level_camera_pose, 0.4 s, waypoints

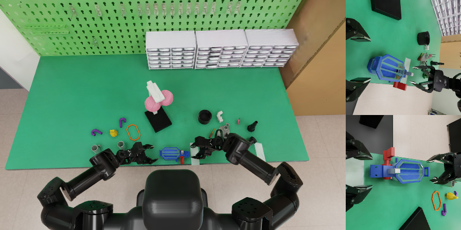R 112 1192 357, -67 75 -1, -2 0 100, 52. L -108 1189 348, 81 52 27, 34 -4 -94, 72. Camera 1248, 0 89 45, 100 0 0
R528798339433575499498500600052 L473797337581552527534496406072

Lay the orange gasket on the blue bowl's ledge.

R527799339433574498498500600053 L466795337564557552566493426079
